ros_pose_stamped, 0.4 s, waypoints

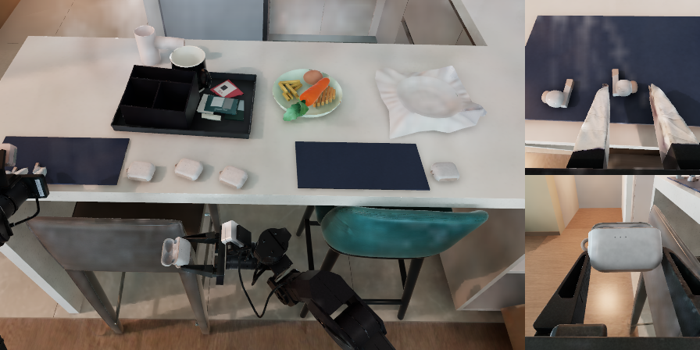R 367 176 0, -8 99 10, 100 8 0, 59. L 533 554 28, 91 11 -41, 12 -99 0, 34. Camera 5 15 751, 61 2 -79, 6 -100 2
right_pose: {position: {x: 0.3671, y: 0.1764, z: -0.0003}, orientation: {x: -0.455, y: -0.495, z: -0.502, w: 0.544}}
right_gripper: {position: 0.0594}
left_pose: {position: {x: 0.5330, y: 0.5538, z: 0.0278}, orientation: {x: -0.838, y: -0.049, z: -0.542, w: 0.034}}
left_gripper: {position: 0.0342}

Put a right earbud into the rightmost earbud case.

right_pose: {position: {x: 0.3676, y: 0.1764, z: 0.0038}, orientation: {x: -0.454, y: -0.494, z: -0.504, w: 0.544}}
right_gripper: {position: 0.0190}
left_pose: {position: {x: 0.5421, y: 0.5554, z: 0.0113}, orientation: {x: -0.840, y: -0.049, z: -0.539, w: 0.033}}
left_gripper: {position: 0.0308}
